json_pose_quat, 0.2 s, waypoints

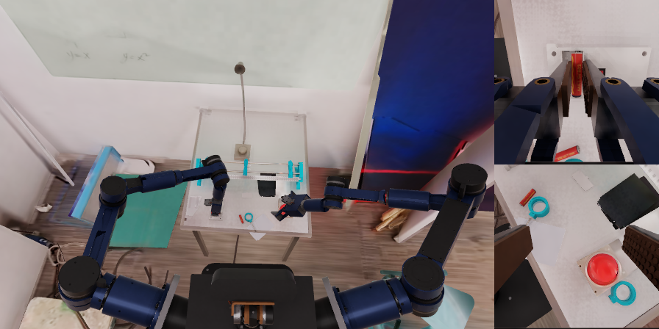R 402 -120 123, 31 48 -82, 84 -54 0, 75. L 404 156 34, 1 15 -99, 100 -6 0, 10. Camera -89 18 1334, 50 0 -87, 1 -100 1
{"right": {"position": [0.402, -0.120, 0.123], "rotation": [0.142, -0.838, -0.456, -0.264], "gripper": 0.075}, "left": {"position": [0.404, 0.156, 0.034], "rotation": [0.051, -0.728, -0.682, -0.052], "gripper": 0.010}}

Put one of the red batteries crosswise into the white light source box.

{"left": {"gripper": 0.049}}
